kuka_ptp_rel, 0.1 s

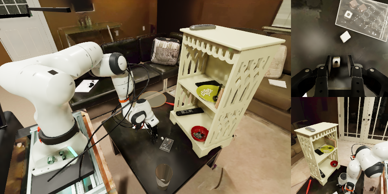R joints 38 89 -16 -94 31 187 50, 524 84 19, 23 -22 -95, -69 -73 0, 36. Camera 101 -499 915, 40 70 -59, 86 -51 -2

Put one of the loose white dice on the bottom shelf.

PTP_REL {A1 0.00, A2 0.02, A3 0.07, A4 -0.14, A5 -0.06, A6 0.39, A7 -0.01}
GRIP(0.0)
